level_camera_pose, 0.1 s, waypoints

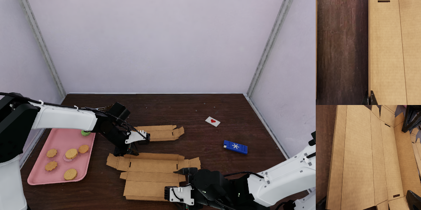R 65 622 296, -66 59 46, 4 -58 81, 94. L -89 620 435, 55 83 -2, -4 0 -100, 2. Camera 665, 0 64 77, 100 0 0
R516655324434559546504442581094 L478655359555583498496500400002

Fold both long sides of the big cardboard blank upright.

R516653334431558543502442581094 L478656359555584499497500400000
